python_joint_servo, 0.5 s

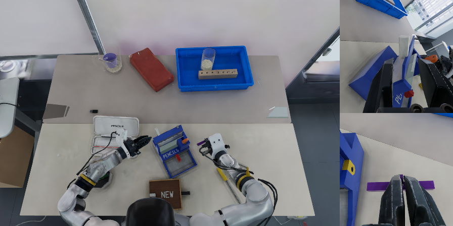R joints -79 -90 116 -9 93 -18 0, 338 -219 84, 79 31 -52, 37 -93 1, 3. L joints -45 56 -42 -3 -111 22 -6, 348 25 147, 54 -82 -21, -46 -49 74, 26. Camera 36 -45 1039, 42 -3 -91, -7 -100 0
right.servo_j([-1.379, -1.563, 2.020, -0.151, 1.616, -0.307, 0.008])
right.gripper.move(0.003)
left.servo_j([-0.785, 0.983, -0.740, -0.057, -1.942, 0.384, -0.101])
left.gripper.move(0.026)

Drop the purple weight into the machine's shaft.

right.servo_j([-1.652, -1.735, 1.869, -0.421, 1.688, -0.095, -0.101])
right.gripper.move(0.000)
